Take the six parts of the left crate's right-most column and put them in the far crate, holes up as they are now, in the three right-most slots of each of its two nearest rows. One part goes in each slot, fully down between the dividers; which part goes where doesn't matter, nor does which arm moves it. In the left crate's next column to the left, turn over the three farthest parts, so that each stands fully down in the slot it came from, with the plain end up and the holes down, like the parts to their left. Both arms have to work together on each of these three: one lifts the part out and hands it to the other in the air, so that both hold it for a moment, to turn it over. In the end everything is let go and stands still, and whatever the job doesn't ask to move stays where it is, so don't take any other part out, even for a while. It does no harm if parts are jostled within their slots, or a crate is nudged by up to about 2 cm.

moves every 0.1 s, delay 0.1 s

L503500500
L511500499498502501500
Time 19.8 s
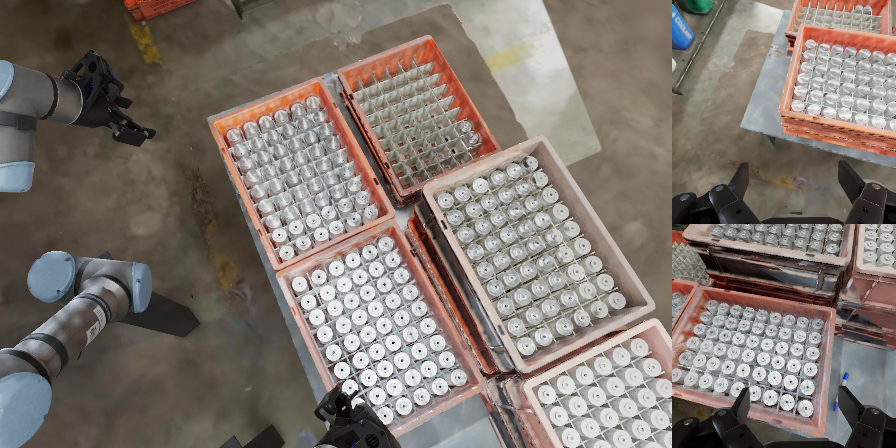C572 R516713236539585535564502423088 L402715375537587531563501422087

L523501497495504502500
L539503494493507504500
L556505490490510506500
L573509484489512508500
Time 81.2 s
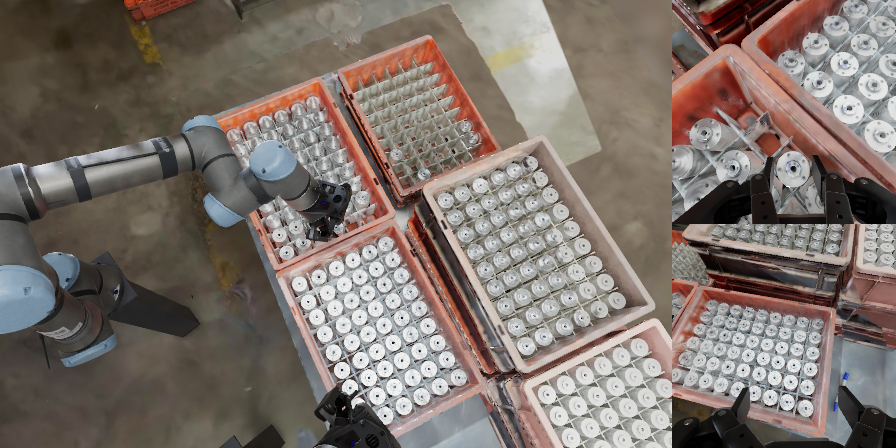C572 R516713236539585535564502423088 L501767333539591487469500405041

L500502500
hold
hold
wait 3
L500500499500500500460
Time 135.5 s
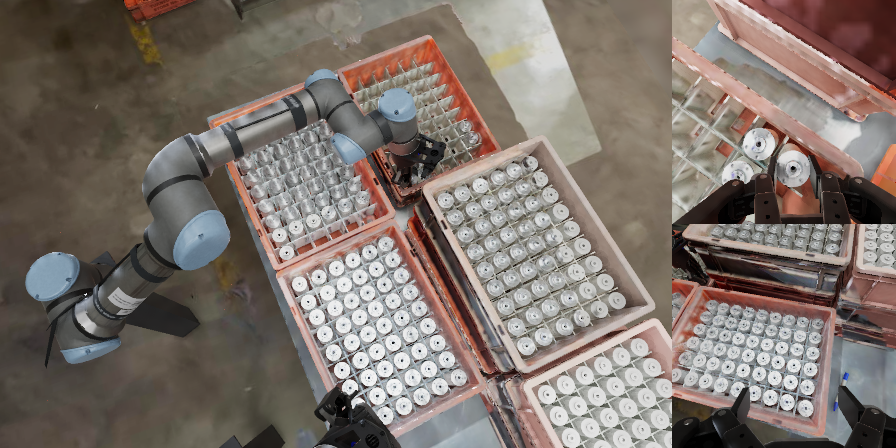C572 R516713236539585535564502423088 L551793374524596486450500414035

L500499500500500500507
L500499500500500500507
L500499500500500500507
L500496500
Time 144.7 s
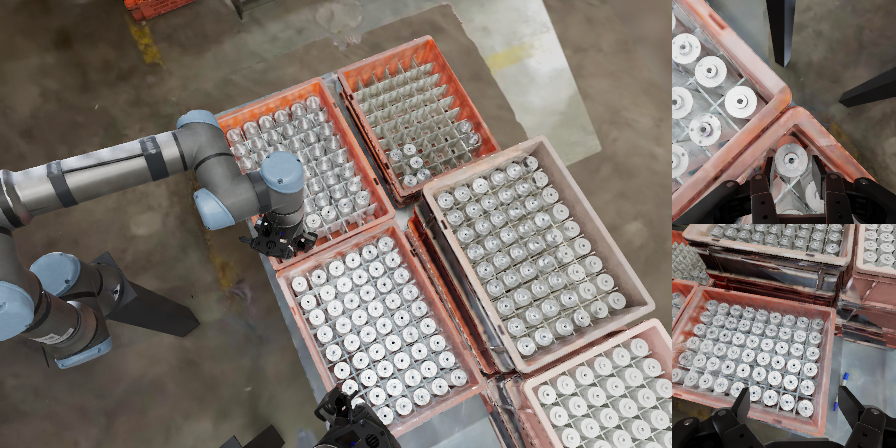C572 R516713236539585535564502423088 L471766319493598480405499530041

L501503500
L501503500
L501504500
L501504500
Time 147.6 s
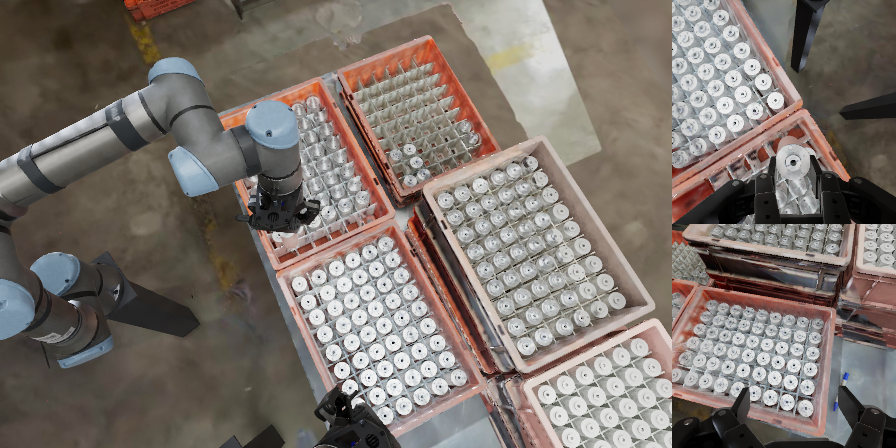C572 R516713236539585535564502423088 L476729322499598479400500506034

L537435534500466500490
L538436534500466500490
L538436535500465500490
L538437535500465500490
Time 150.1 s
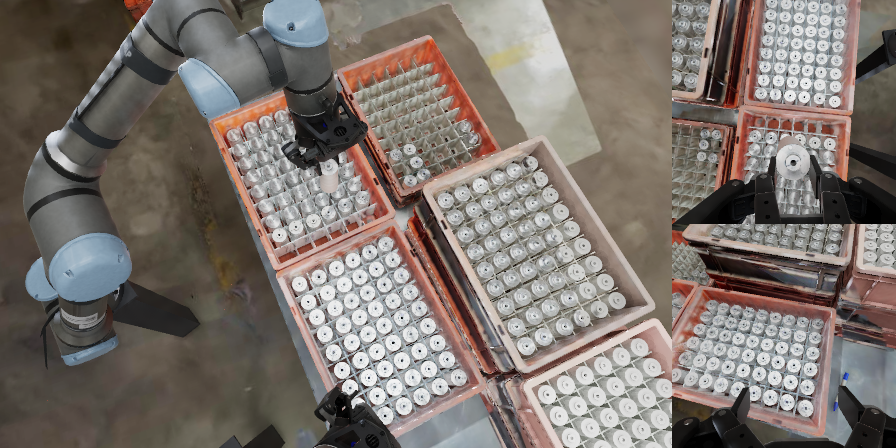C572 R516713236539585535564502423088 L496696340511598482416500446034

L554556543501478501490
L571579558501469501490
L560568549501474501490
L567583557501469501490
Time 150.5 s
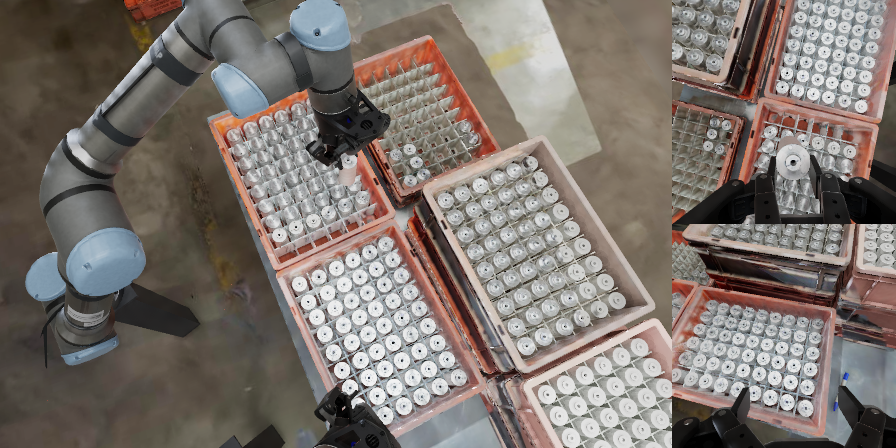C572 R516713236539585535564502423088 L507707349513598485426500433034

L572596562501465501490
L558580550501471501490
L562593556500467500490
L561602557500465500490
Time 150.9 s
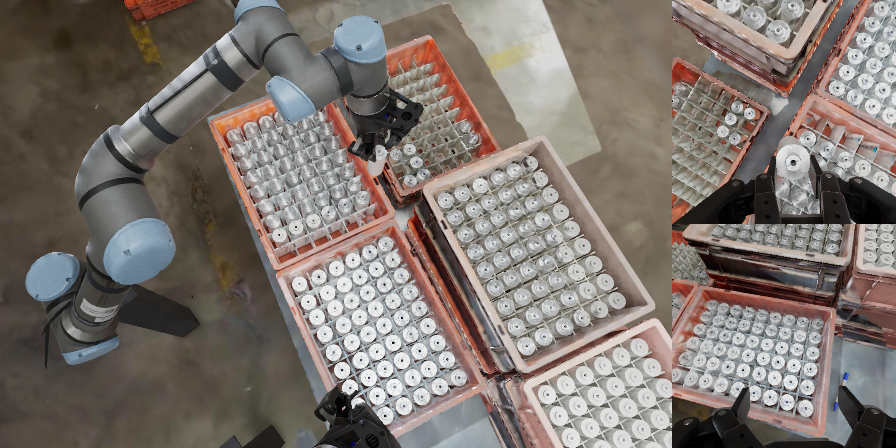C572 R516713236539585535564502423088 L523727363516598490446500416034

L548583546500472499490
L547590547500470499490
L542589543499471499490
L537585540499473499490
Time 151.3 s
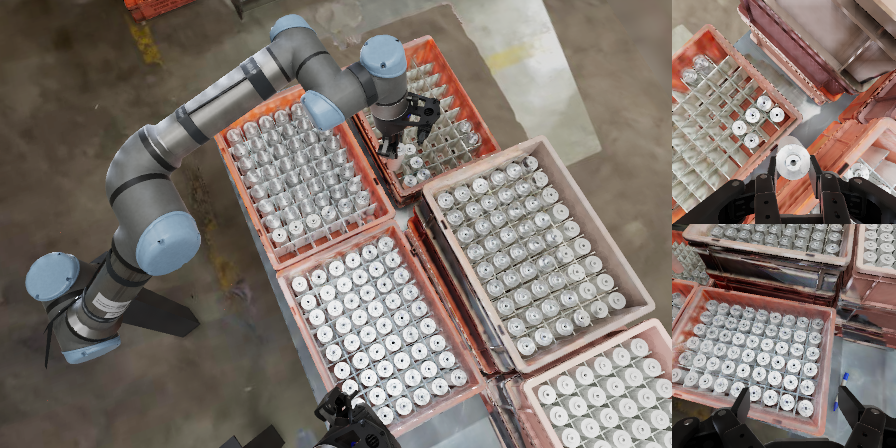C572 R516713236539585535564502423088 L536748375519598494469500405034

L529570532499478499490
L519549522500485499490
L511530513500491499490
L506517507500495500490
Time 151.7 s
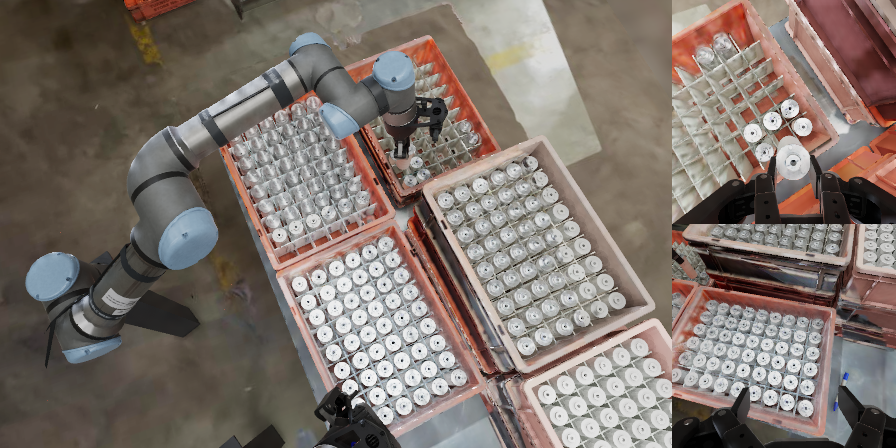C572 R516713236539585535564502423088 L543765383520598497488500401034

L503510503
L501506501
L501503501
L501502500
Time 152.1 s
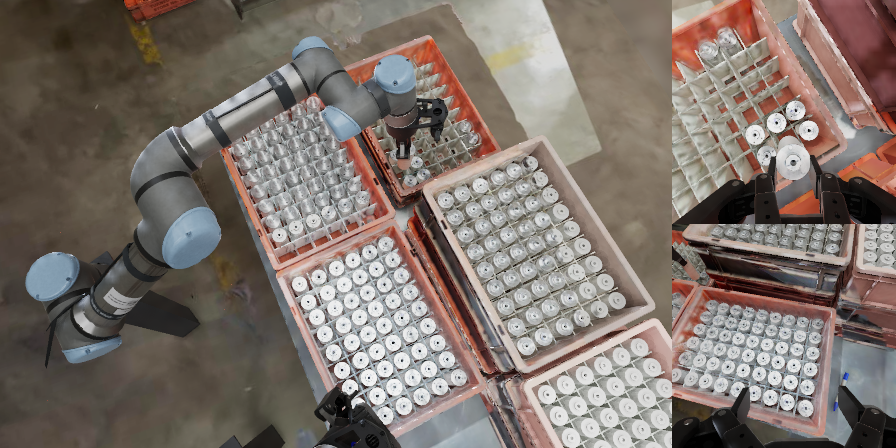C572 R516713236539585535564502423088 L544767384521598498491500400034

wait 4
L500505500
L500509500
L500512500
L499515500
L499515500
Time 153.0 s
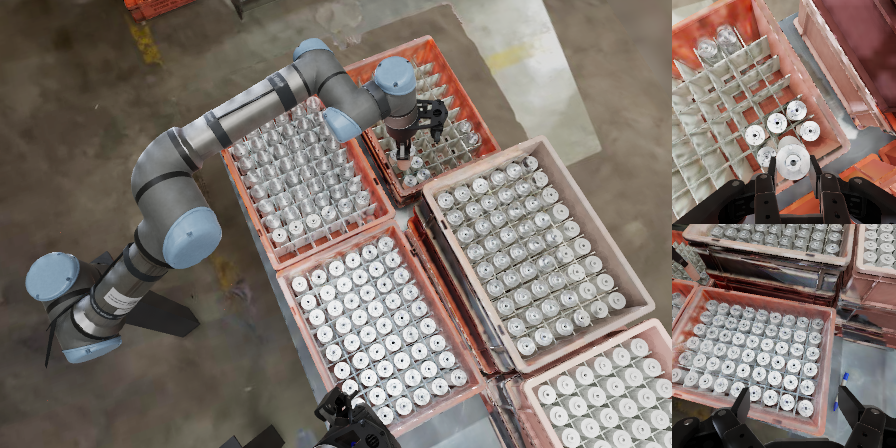C572 R516713236539585535564502423088 L544770384520598498491500400034

L499515500
L499513500
L499513500
L499512500
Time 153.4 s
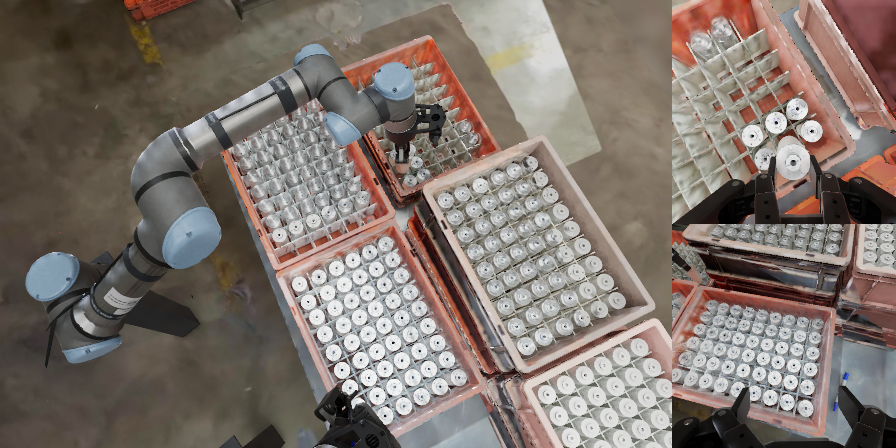C572 R516713236539585535564502423088 L544774384520598498491500400034

L499512500
L500512500
L500512500
L500512500
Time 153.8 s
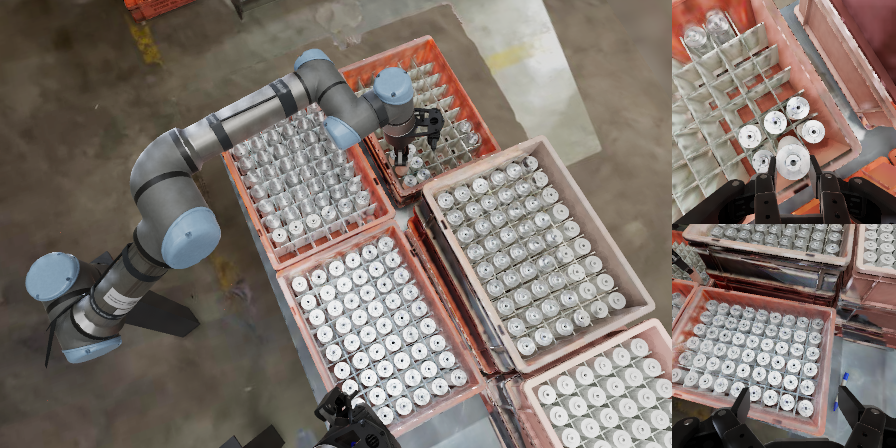C572 R516713236539585535564502423088 L544778384520598498491500400034

L501513501
L501513501
L502514501
L502515501
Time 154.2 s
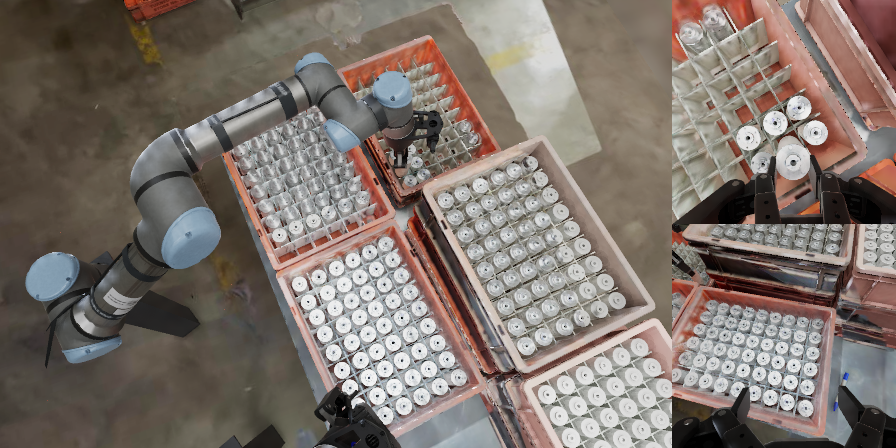C572 R516713236539585535564502423088 L544781384520598498491500400034

L502516501
L502513500
L501512500
L501512500
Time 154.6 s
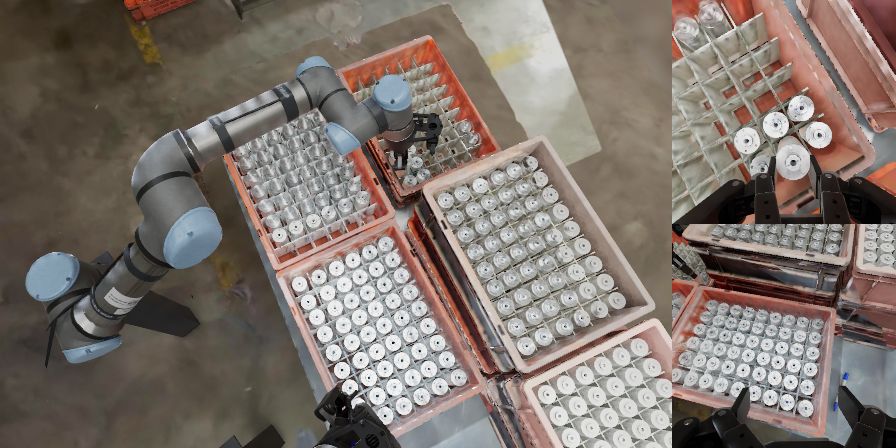C572 R516713236539585535564502423088 L544784384520598498491500400034

L500512500
L500511500
L500511500
L500510500
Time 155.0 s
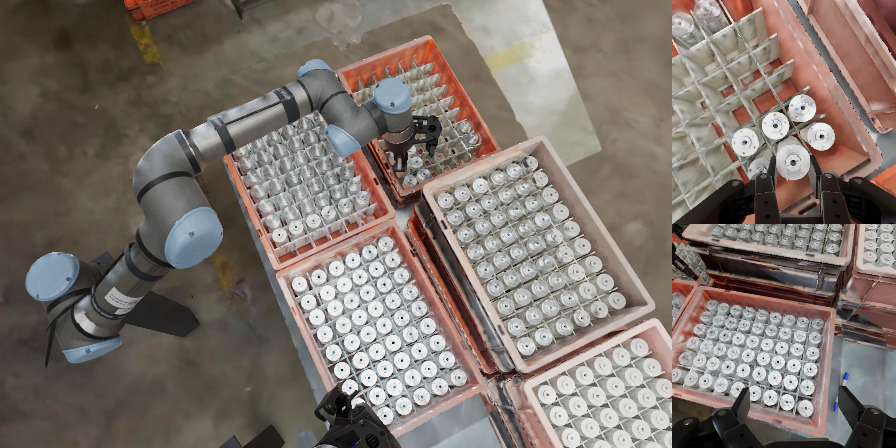C572 R516713236539585535564502423088 L545786384520598498491500400034

L500509500
L500509500
L500508499
L500507499
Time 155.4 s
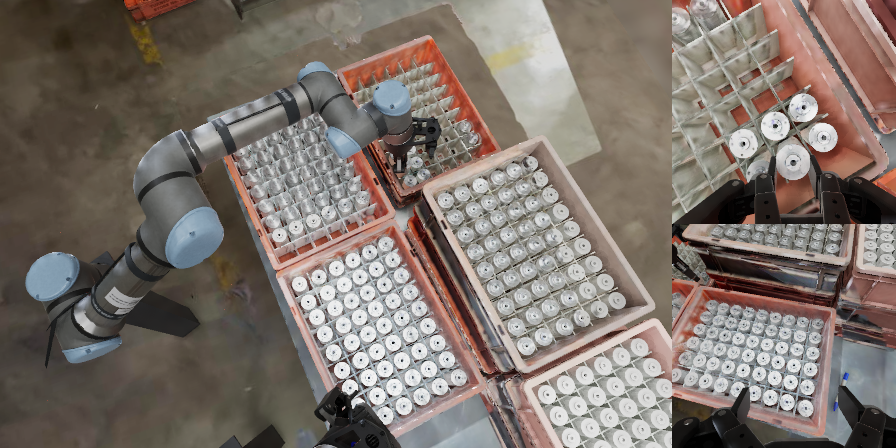C572 R516713236539585535564502423088 L545788384520598498491500400034

L499506499
L500506499
L500505500
L500505500
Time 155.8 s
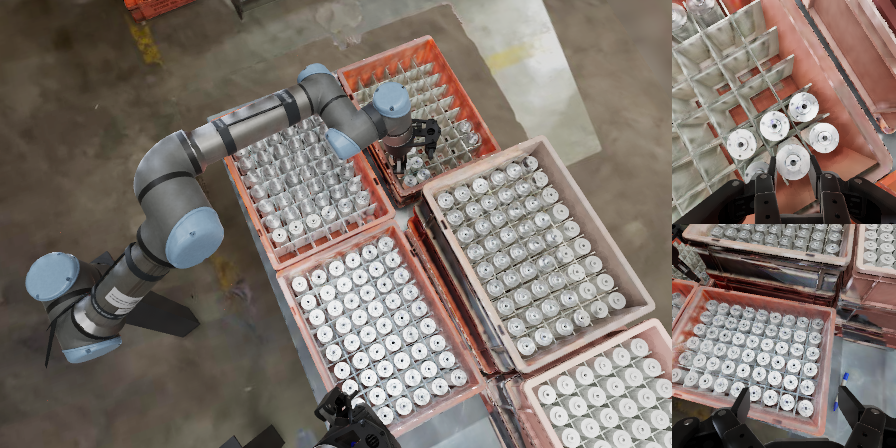C572 R516713236539585535564502423088 L545790384520598498491500400034

L500505500
L499505500
L499505500
L499505500
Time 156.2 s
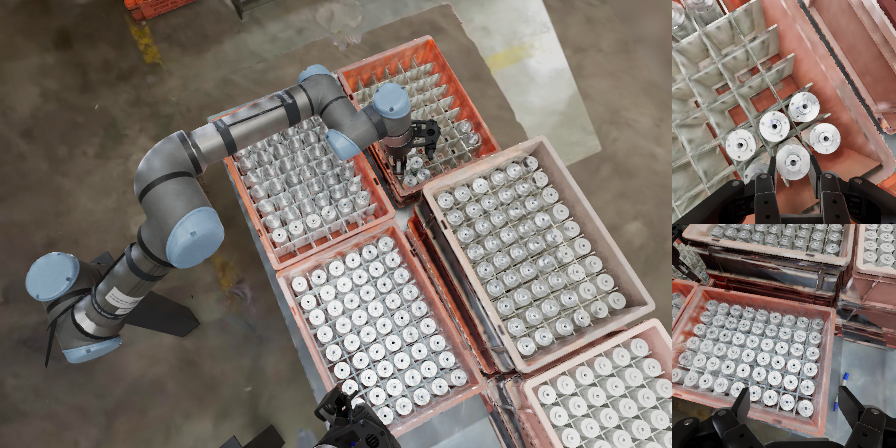C572 R516713236539585535564502423088 L545791384520598498491500400034

L500505500
L500505500
L500505500
L500505500
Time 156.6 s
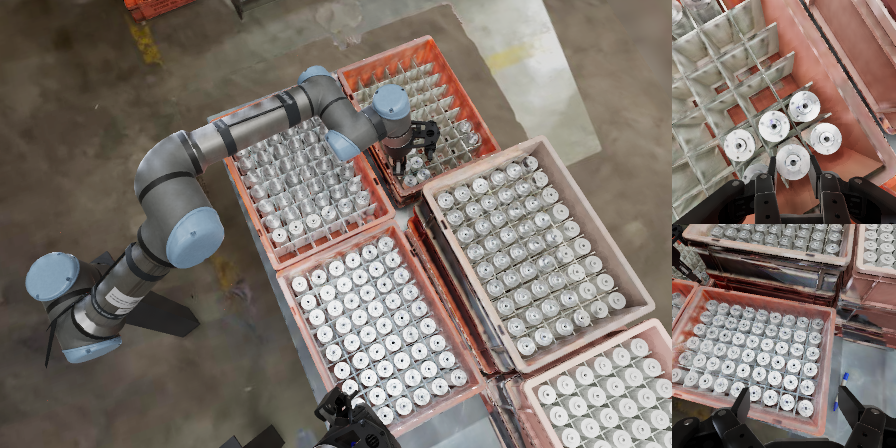C572 R516713236539585535564502423088 L545792384520598498491500400034

L500504500
L500503500
hold
hold
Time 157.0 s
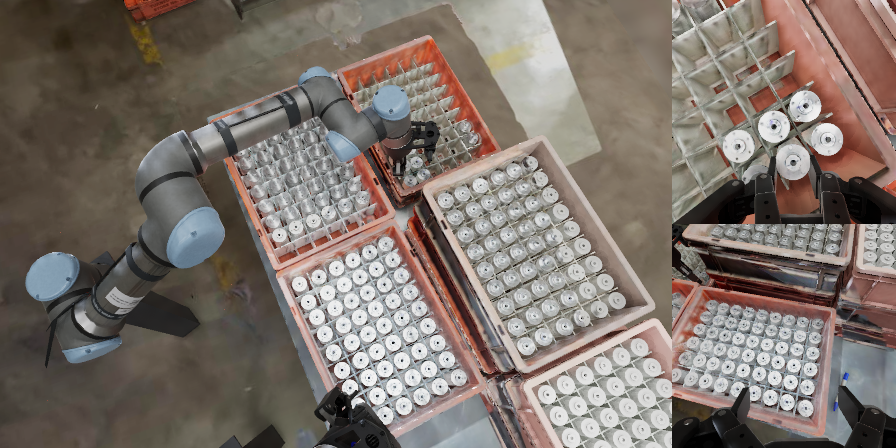C572 R516713236539585535564502423088 L545793384520598498491500400034

hold
hold
L499500499500501500514
L499500499500501500507
L499500499500501500507
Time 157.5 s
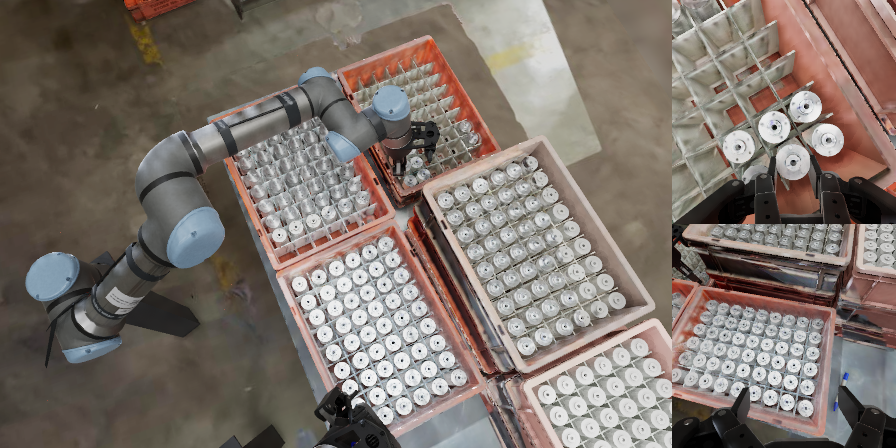C572 R516713236539585535564502423088 L545793385521598498491500400034

L499500499500500500507
L499497500
L499494500
L499483500
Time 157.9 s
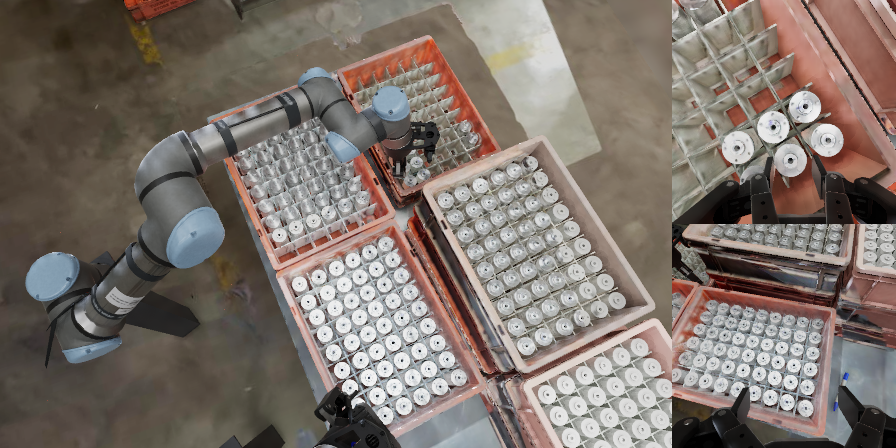C572 R516713236539585535564502423088 L545793384521598498491500400041

L499472500
L498453499
L497437497
L488430489
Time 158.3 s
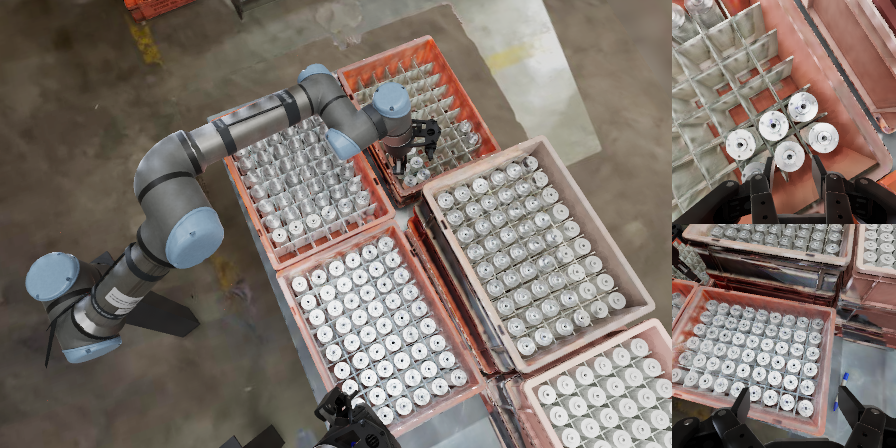C572 R516713236539585535564502423088 L545788384520598498491500400041

L481427482
L473428474
L468430469
L465433466
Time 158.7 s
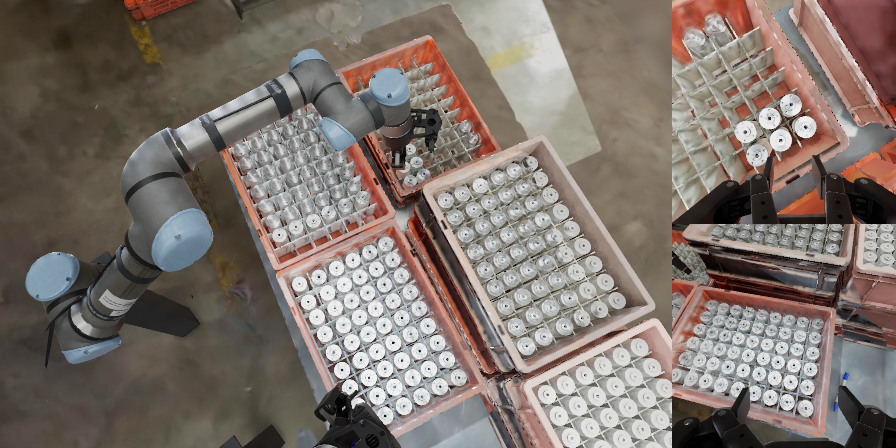C572 R516713236539585535564502423088 L541772381521598498491500400041

L463434464
L471449472
L480465480
L488479488
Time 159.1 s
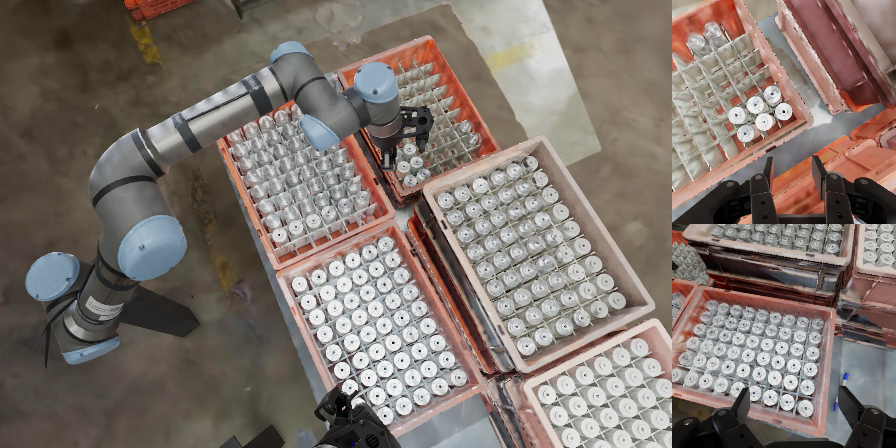C572 R516713236539585535564502423088 L533758373521598498491500400041

L493488494
L496492497
L498494498
L499496499
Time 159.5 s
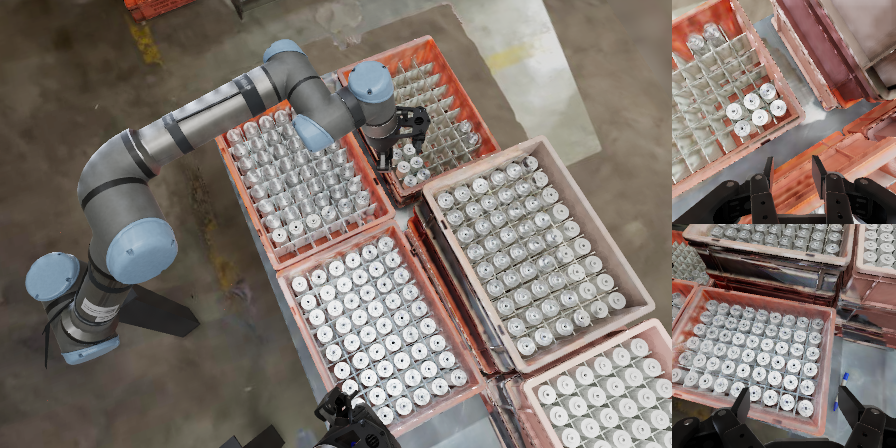C572 R516713236539585535564502423088 L531755371521598498491500400041

L499497499
L500498500
L500498500
hold
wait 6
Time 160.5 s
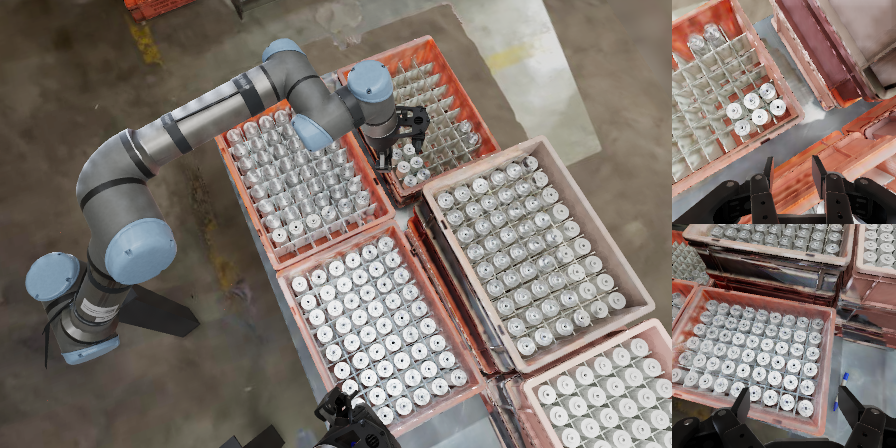C572 R516713236539585535564502423088 L531754371521598498491500400041

hold
L486501484501505504500
L453504450502514512500
L417507419504523520500
L423507426504521518500
L422507430504521518500
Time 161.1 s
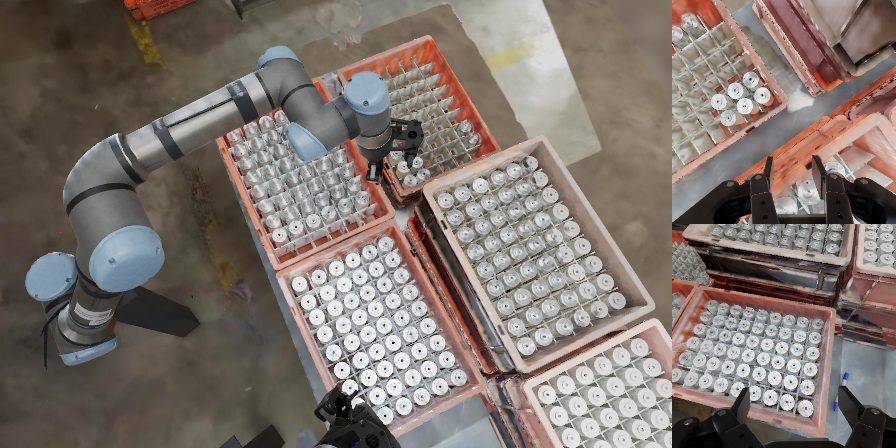C572 R516713236539585535564502423088 L522754362513599498482501402041

L445506453502515512500
L464504470501510508500
L480503483501505505500
L490502492500503502500
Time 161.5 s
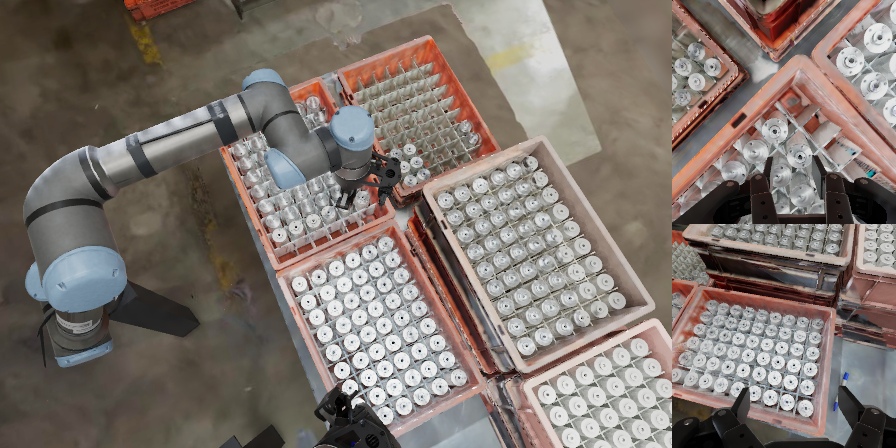C572 R516713236539585535564502423088 L508755348502600500469500405041

L495502496
L497502498
L498502499
hold
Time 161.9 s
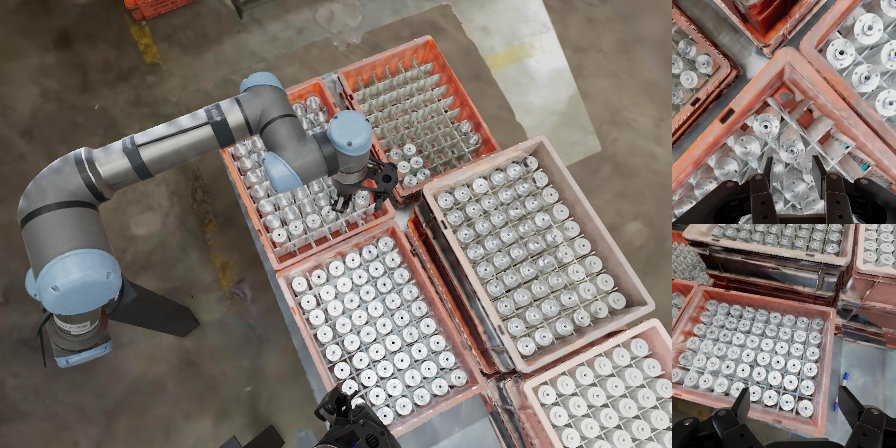C572 R516713236539585535564502423088 L506755347500600500467500406041

hold
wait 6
L500503500500501500500
L499507499500503500500
L499509499500504500500
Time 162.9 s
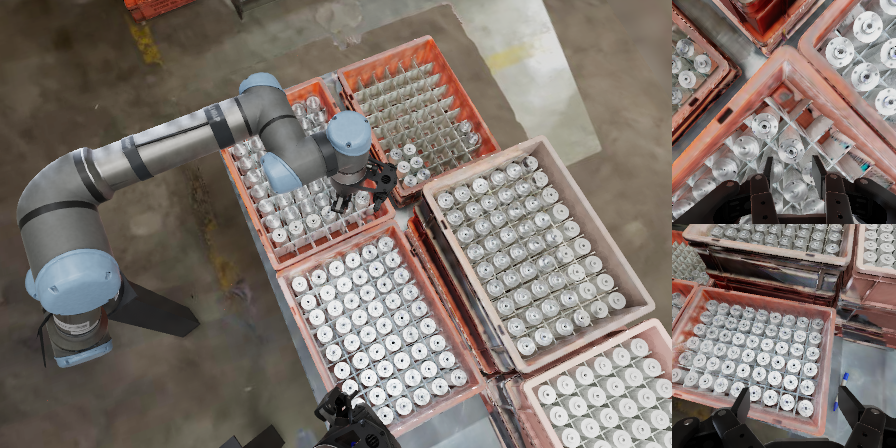C572 R516713236539585535564502423088 L506756347500600500466500406041

L499512499500503500500
L499514499
L500512500
L500512500
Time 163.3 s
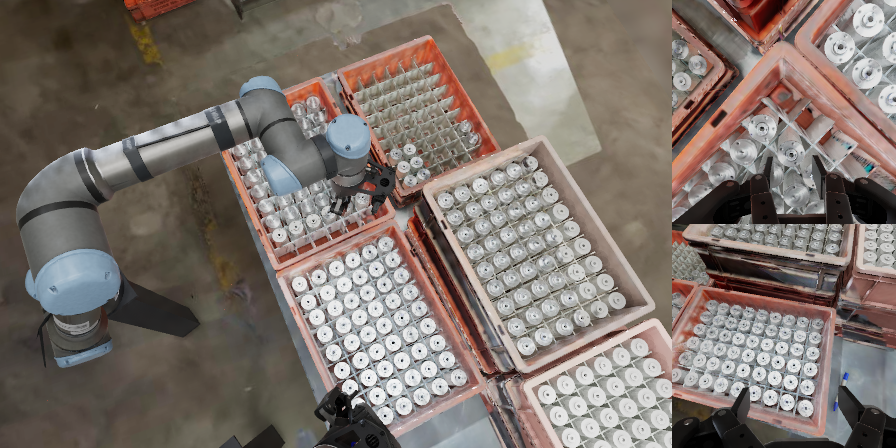C572 R516713236539585535564502423088 L505759347500600500464500407041

L500512500
L500511500
L500512500
L500511500
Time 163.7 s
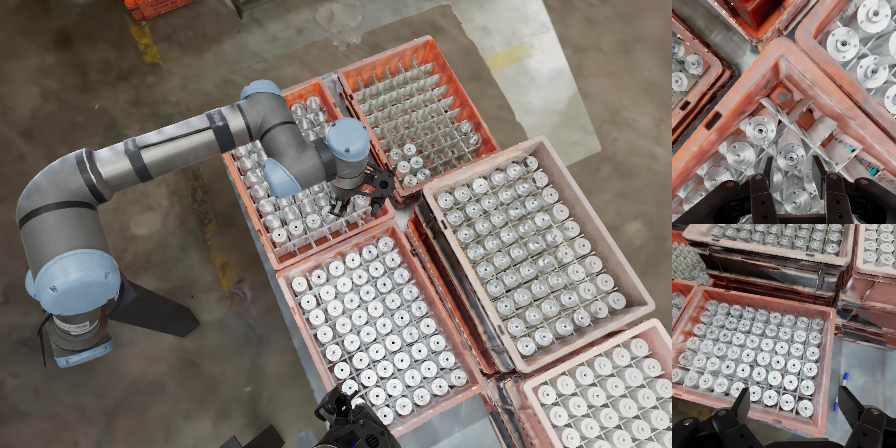C572 R516713236539585535564502423088 L505761347500600500464500407041

L500511500
L500511500
L500511500
L500509500
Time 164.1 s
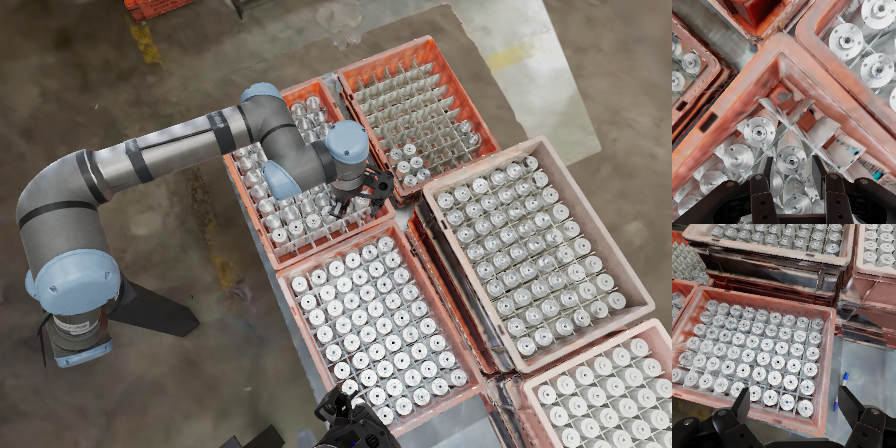C572 R516713236539585535564502423088 L505763347501600500464500407041

L500509500
L500508500
L500508500
L501508500
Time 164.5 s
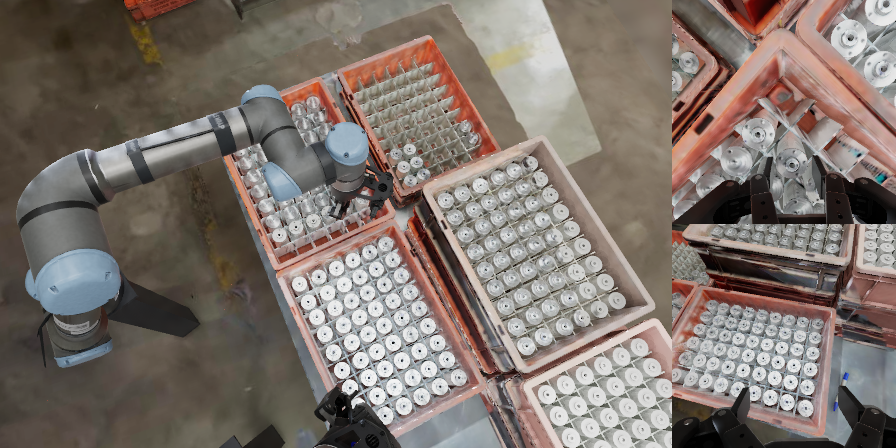C572 R516713236539585535564502423088 L505765347501600500464500407041

L501508500
L501507500
L500506500
L500506500
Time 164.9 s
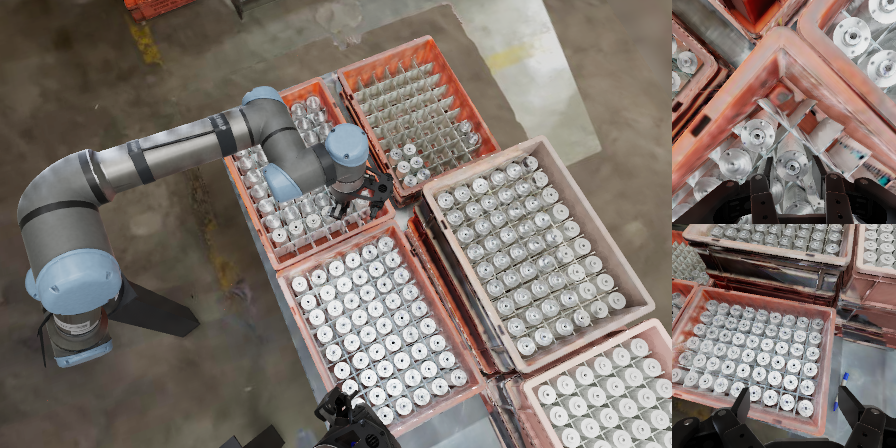C572 R516713236539585535564502423088 L505766347501600500464500407041

L500506499
L500506500
L500507500
L500507500
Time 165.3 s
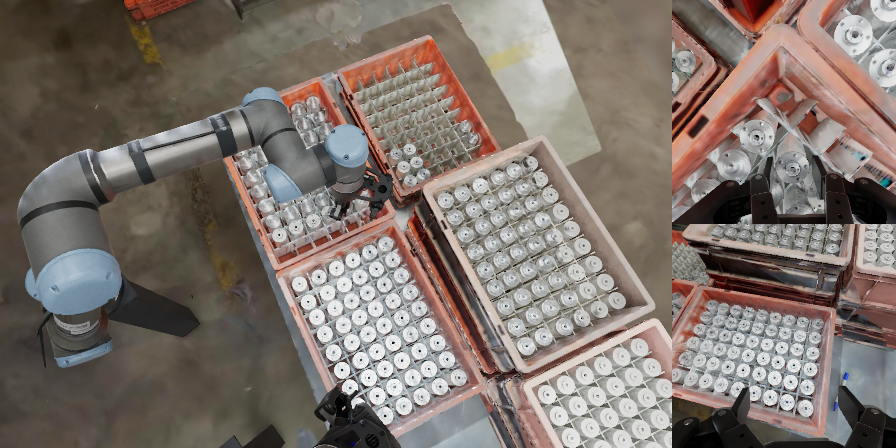C572 R516713236539585535564502423088 L505767347501600500464500407041

L500507500
L501507500
L501506500
L501505500
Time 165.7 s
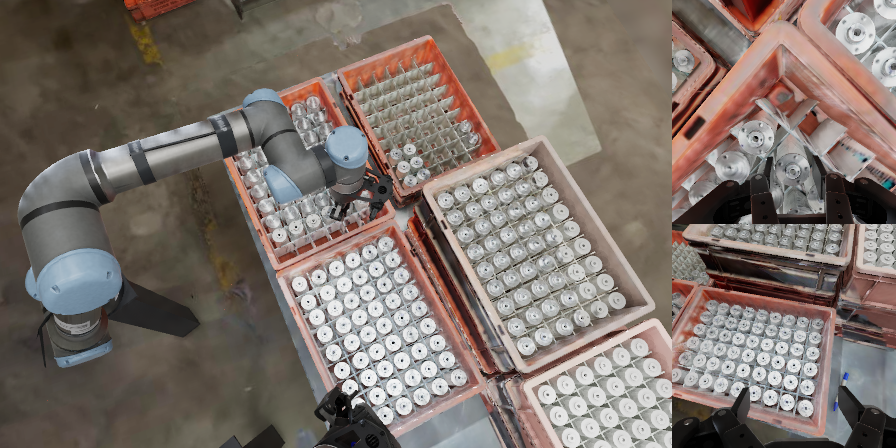C572 R516713236539585535564502423088 L505768347501600500464500407041

L500504500
L500503499
L500503499
L500502499
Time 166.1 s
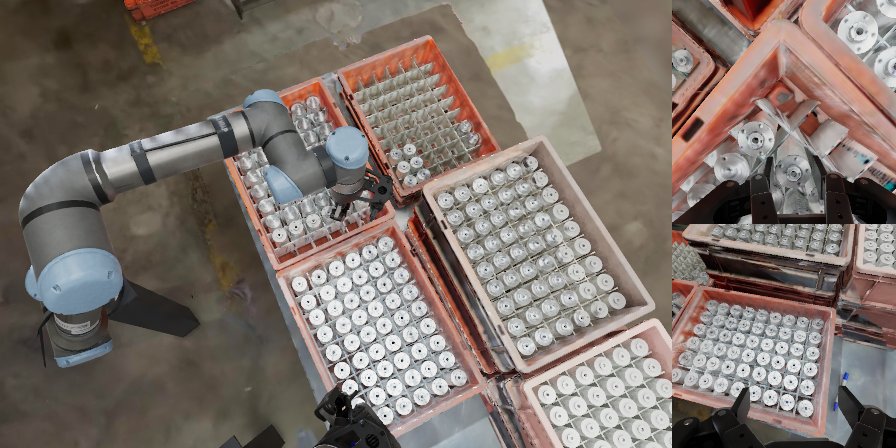C572 R516713236539585535564502423088 L505768347501600500464500407041

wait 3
L500502500500500501460
L500501500500500501460
L500501500500500501460
hold
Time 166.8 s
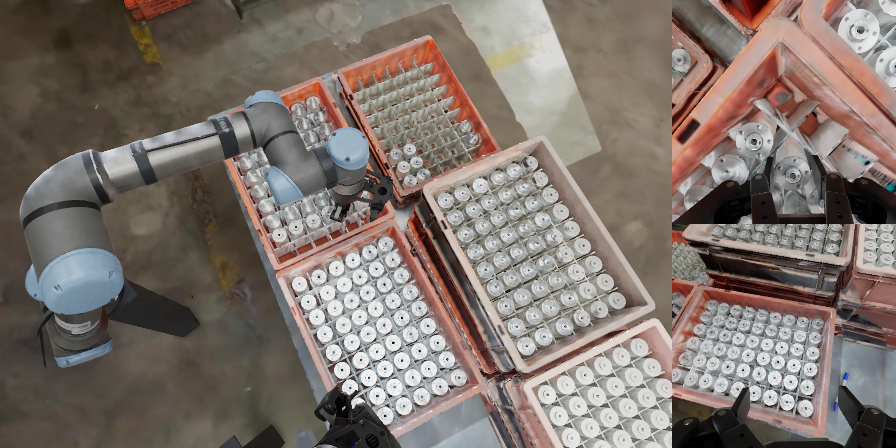C572 R516713236539585535564502423088 L505769347500600500464500407038

L500496501500500500466
L500492501500500500466
L500480501500500500465
L500468501
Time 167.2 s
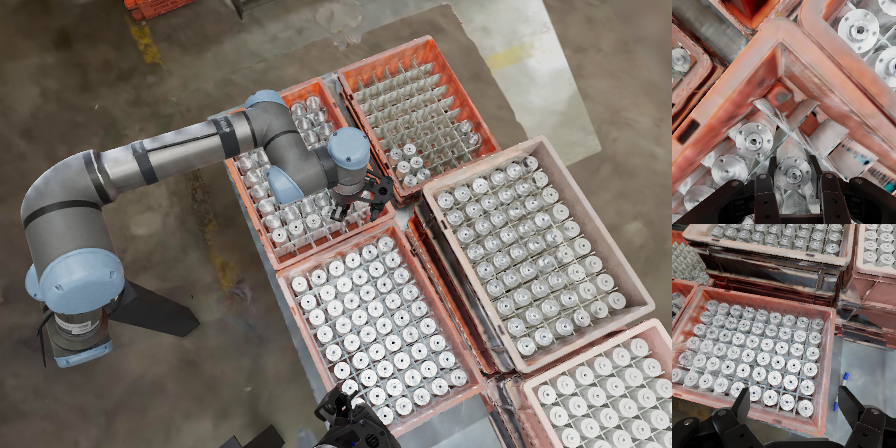C572 R516713236539585535564502423088 L505769347499600500464499407035

L500452500
L500439500
L500429500
L500425500
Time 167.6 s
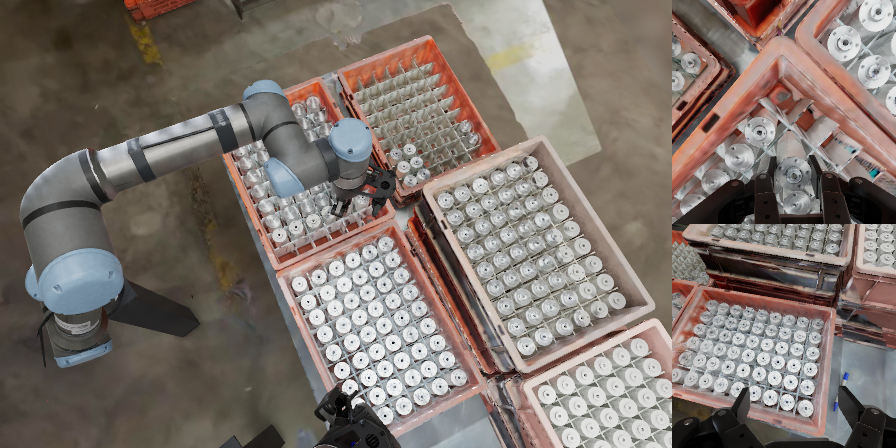C572 R516713236539585535564502423088 L506760347499600499464499407035

L496435500493500497490
L492446499485500495490
L489458499478500492490
L487464499473500491490
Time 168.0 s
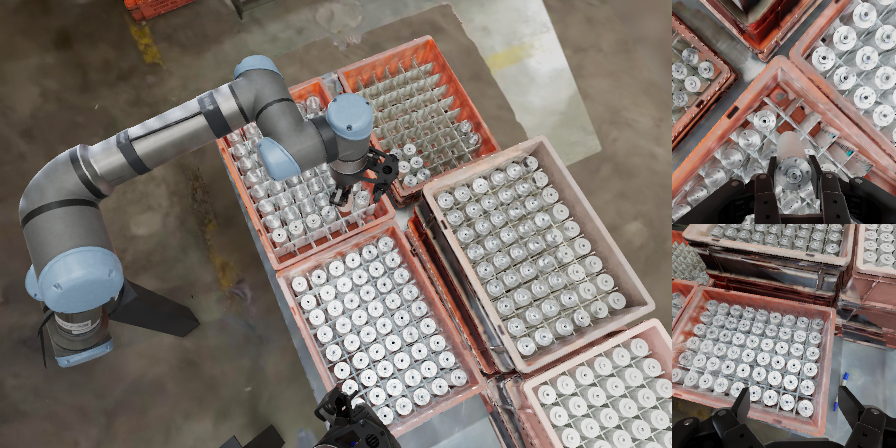C572 R516713236539585535564502423088 L505745346500600494464495407035

L486468498470500490490
L486469498469500490490
L486470498468500490490
L486469499468499489490
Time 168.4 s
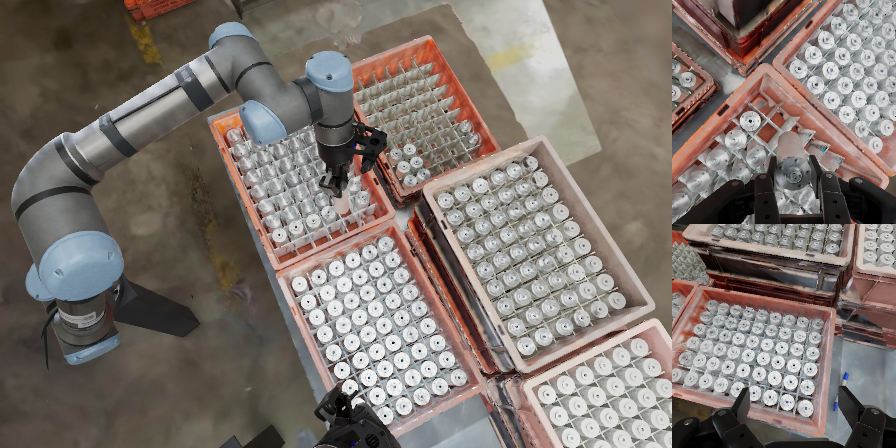C572 R516713236539585535564502423088 L502738346507595470463475411035

L486469499468499489490
L486469499468499489490
L486469499468499489490
L486470499468499490490
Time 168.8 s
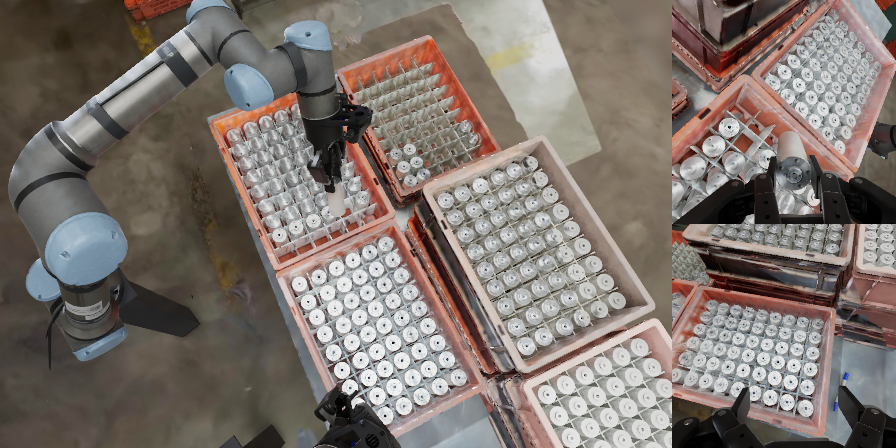C572 R516713236539585535564502423088 L498731345515583446460455420035

L486471500468499490490
L486472501467499490490
L486471501467499490490
L486471501467499490490
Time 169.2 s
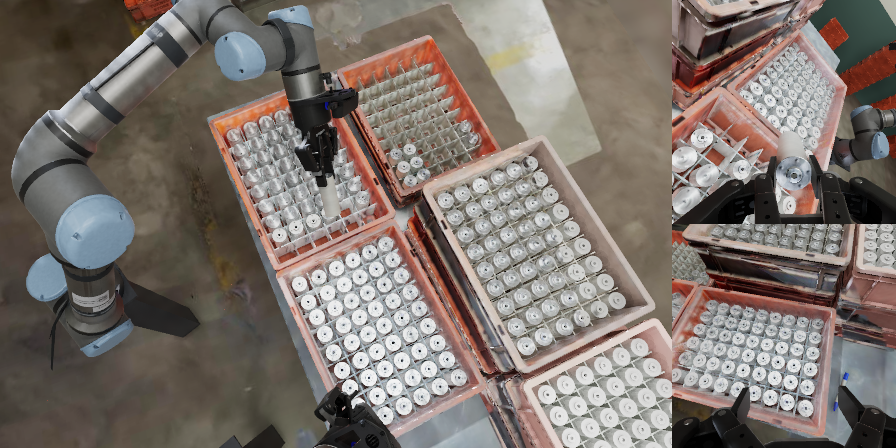C572 R516713236539585535564502423088 L495725345521564426456438435035

L487471501468499490490
L487471501468499490490
L487472502468499490490
L486472502468499490490
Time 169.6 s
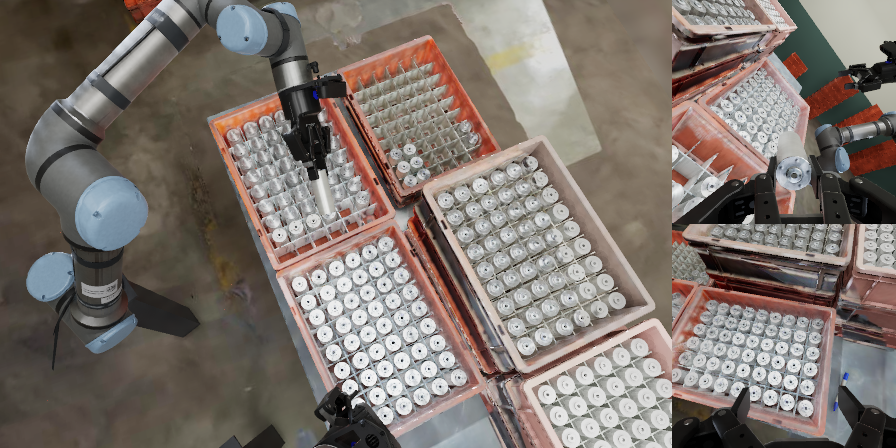C572 R516713236539585535564502423088 L491718344525539411450427453035

L486472502468499490490
L486471502468499490490
L486471502468499490490
L486471503468499490490
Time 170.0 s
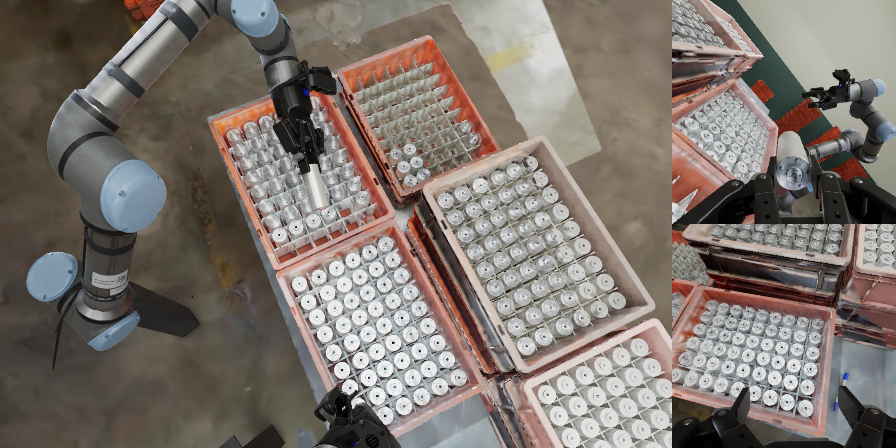C572 R516713236539585535564502423088 L487712344527512404444421474035

L490477503475499493490
L493484503483499495490
L496490502490499497490
L498495502495499498490
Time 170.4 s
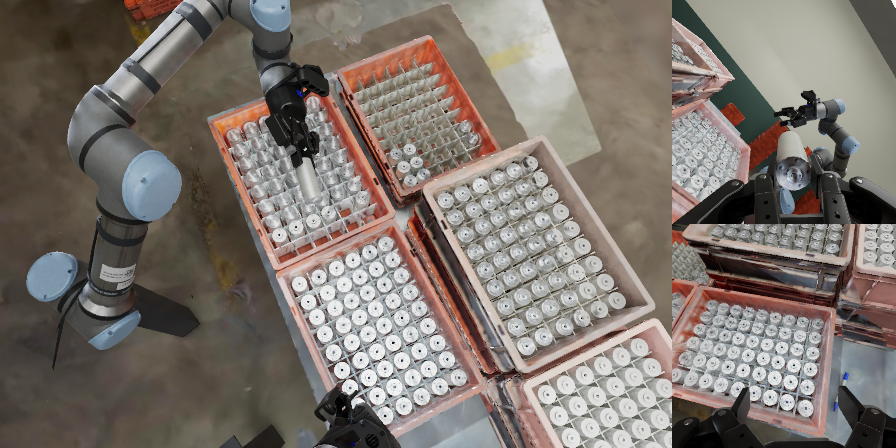C572 R516713236539585535564502423088 L485706345527489404439421491035

L499497501
hold
hold
hold
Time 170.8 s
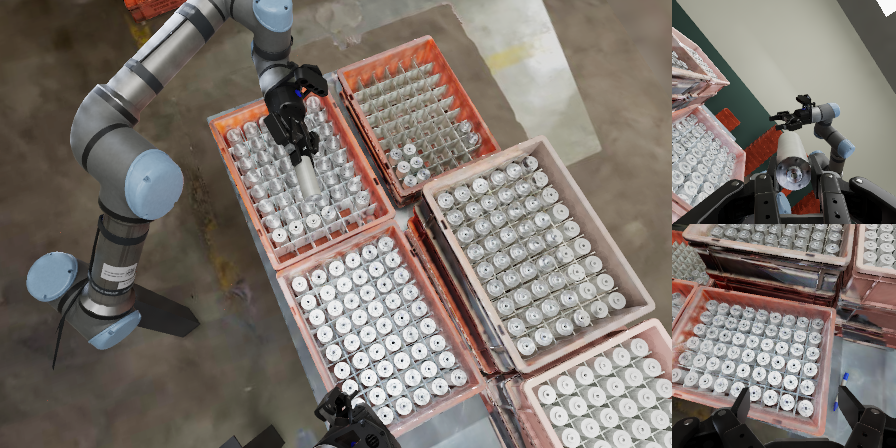C572 R516713236539585535564502423088 L485706345528486405438422493035

hold
R500500502501500500500
R500499508503502502500
R501499518507504504500
